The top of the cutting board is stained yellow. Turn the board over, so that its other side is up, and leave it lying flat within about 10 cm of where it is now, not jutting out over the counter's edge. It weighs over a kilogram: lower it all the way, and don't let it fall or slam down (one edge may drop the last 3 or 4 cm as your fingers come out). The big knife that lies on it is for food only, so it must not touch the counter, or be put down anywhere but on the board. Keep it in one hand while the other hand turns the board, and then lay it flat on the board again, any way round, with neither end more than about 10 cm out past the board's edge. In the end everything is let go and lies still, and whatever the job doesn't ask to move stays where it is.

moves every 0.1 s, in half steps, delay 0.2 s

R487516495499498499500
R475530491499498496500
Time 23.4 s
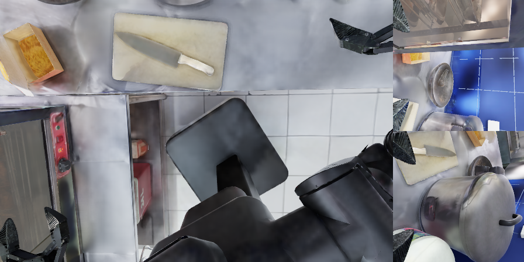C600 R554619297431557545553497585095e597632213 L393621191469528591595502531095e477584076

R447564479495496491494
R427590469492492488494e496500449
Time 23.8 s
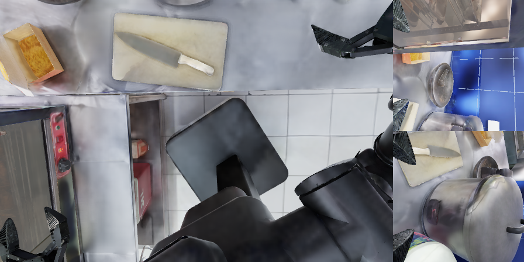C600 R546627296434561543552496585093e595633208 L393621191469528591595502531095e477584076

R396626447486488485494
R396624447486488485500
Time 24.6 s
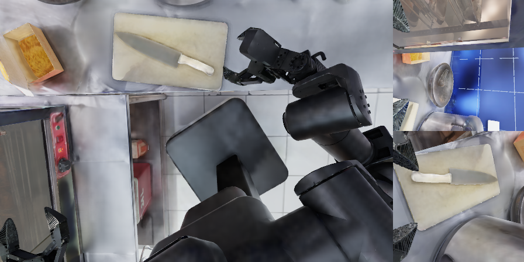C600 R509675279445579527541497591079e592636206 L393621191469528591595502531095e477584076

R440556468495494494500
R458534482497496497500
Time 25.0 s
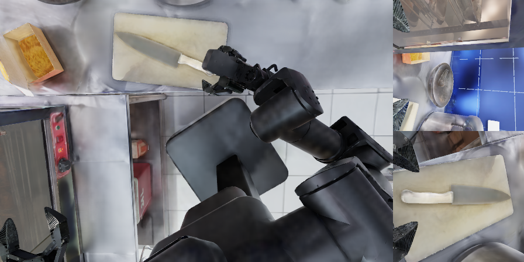C600 R495689271448583522537499593077e584641210 L393621191469528591595502531095e477584076

R494498500
hold
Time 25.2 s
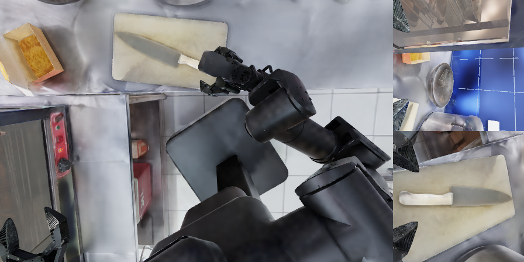C600 R494690271448583522537499593077e583641210 L393621191469528591595502531095e477584076

hold
hold
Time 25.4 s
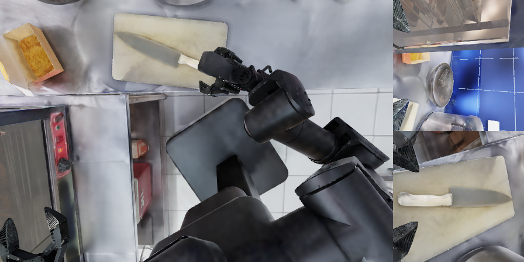C600 R494690271448583521537499593077e582642209 L393621191469528591595502531095e477584076

hold
R489512505500500500482
R478524512500498500482
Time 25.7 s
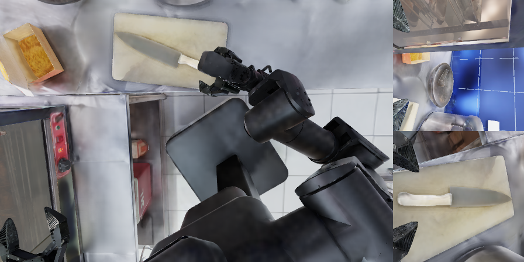C600 R494690271448583522537499593077e582642209 L393621191469528591595502531095e477584076

R458548523500498500479
R447564531500498500487
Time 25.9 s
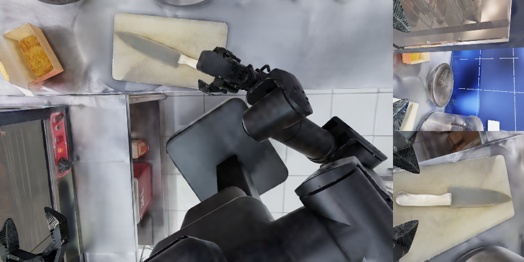C600 R492692272448583521536499593069e581642210 L393621191469528591595502531095e477584076

R447570525499500501493
R455568525
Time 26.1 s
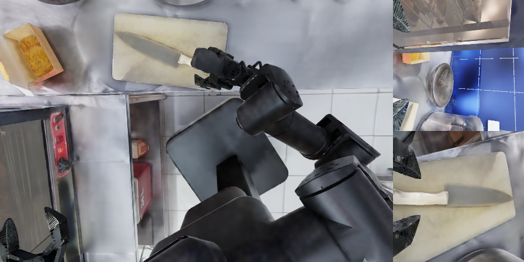C600 R488698274448583521536498593057e578644211 L393621191469528591595502531095e477584076

R473558512
R486546505
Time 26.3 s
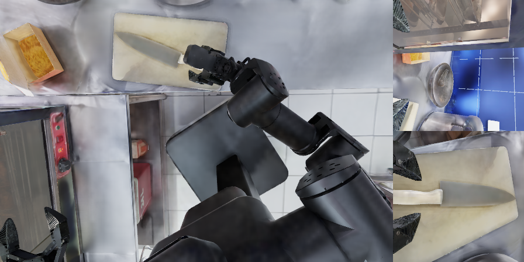C600 R483705277448583521536498593053e573646212 L393621191469528591595502531095e477584076

R494530500
R497520500e505498511
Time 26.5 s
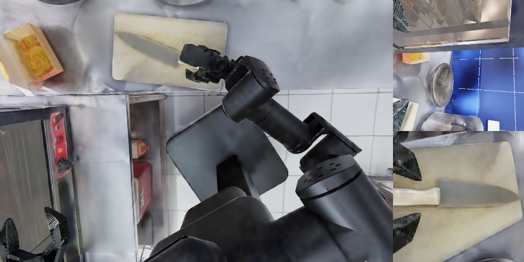C600 R481710278448583521536499593053e570647212 L393621191469528591595502531095e477584076

R499508501500498500460e509498513
R504502504501498499460
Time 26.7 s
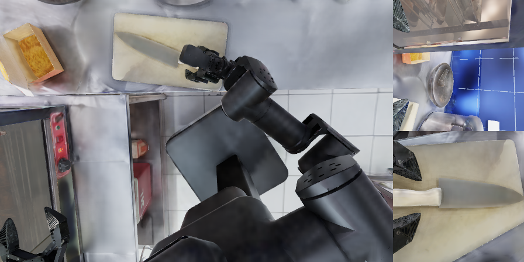C600 R480713278448583521536499593053e570647212 L393621191469528591595502531095e477584076

R501500501501500499460
R500502500500500500475
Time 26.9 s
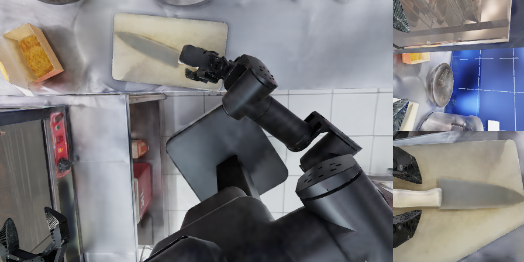C600 R480714278448583521535499594035e571646213 L393621191469528591595502531095e477584076

R500502500500500500475
R501502499500500500475
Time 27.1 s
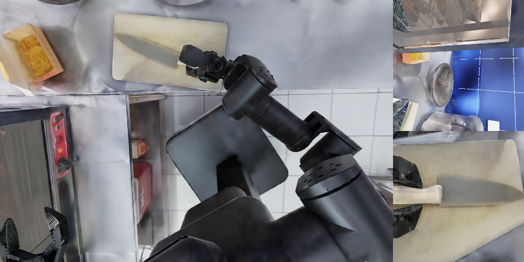C600 R480714279448583521535499594026e571646213 L393621191469528591595502531095e477584076

hold
hold
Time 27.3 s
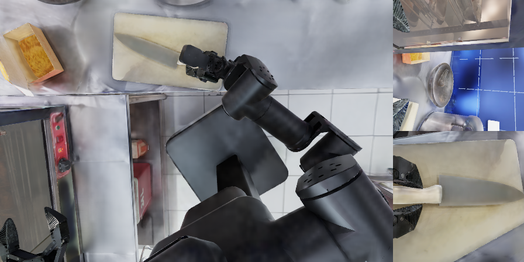C600 R480714279448583521535499594026e571646213 L393621191469528591595502531095e477584076

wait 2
R501488499 L510512507497506506500
R500476500 L519526515494510511500
R510454502 L539550532491522520500e452498487
R520438503 L557570546488530528500e427504484
